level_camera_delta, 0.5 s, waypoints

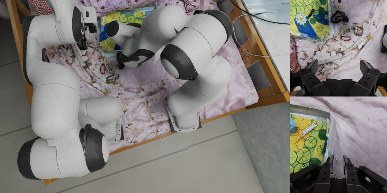R -28 1112 445, 33 94 10, 27 0 -96, 19. L -270 875 402, -2 100 -1, 12 -1 -99, 85. Camera 1214, 0 99 16, 100 0 0

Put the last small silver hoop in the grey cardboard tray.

R494545504500493501499
